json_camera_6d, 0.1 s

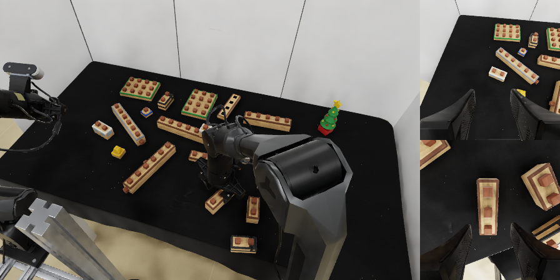R 24 134 748, 1 64 77, 72 53 -44, 52. L -399 -80 727, 9 -4 99, 99 11 -9, 48. Camera 736, 0 -63 -77
{"right": {"position": [0.024, 0.134, 0.748], "rotation": [0.690, -0.560, 0.459, 0.724, 0.528, -0.444], "gripper": 0.052}, "left": {"position": [-0.399, -0.080, 0.727], "rotation": [0.107, -0.993, -0.048, 0.990, 0.111, -0.088], "gripper": 0.048}}

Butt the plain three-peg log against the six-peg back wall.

{"right": {"position": [0.022, 0.138, 0.755], "rotation": [0.702, -0.550, 0.453, 0.712, 0.541, -0.447], "gripper": 0.052}, "left": {"position": [-0.399, -0.080, 0.727], "rotation": [0.105, -0.993, -0.046, 0.990, 0.109, -0.088], "gripper": 0.048}}
